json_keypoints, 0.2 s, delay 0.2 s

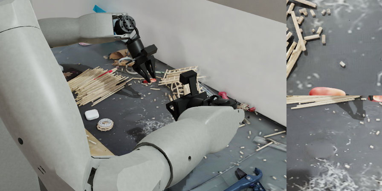R 486 -181 146, 4 95 -32, 100 -3 3, 46. L 576 58 105, 13 -58 -81, -98 2 -18, 23. Camera -136 -877 703, 51 70 -49, 81 -59 0
{"right": {"points": [480.8, -294.1, 184.2, 452.8, -179.5, 144.6, 518.6, -181.6, 146.6]}, "left": {"points": [560.3, 127.8, 201.9, 555.1, 58.8, 101.6, 597.7, 58.1, 109.1]}}

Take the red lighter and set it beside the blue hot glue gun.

{"right": {"points": [474.7, -260.6, 148.8, 454.3, -138.4, 136.5, 520.1, -145.3, 137.1]}, "left": {"points": [534.8, 134.6, 202.7, 534.9, 38.9, 128.4, 567.4, 41.1, 132.9]}}
